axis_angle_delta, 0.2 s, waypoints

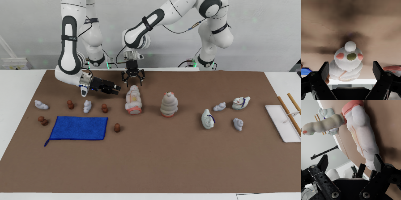R 401 -199 105, 10 93 -36, -36 -31 -88, 88. L 314 -119 48, 70 11 -70, -13 99 1, 84. Camera 1036 -40 875, -59 2 -80, 1 100 2

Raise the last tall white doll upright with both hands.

right position: 0.0 0.0 0.0; rotation: 0.91 0.42 0.07 0.1; gripper: 8.8
left position: 1.2 -0.6 -2.6; rotation: -0.76 0.60 0.25 1.1; gripper: 8.3
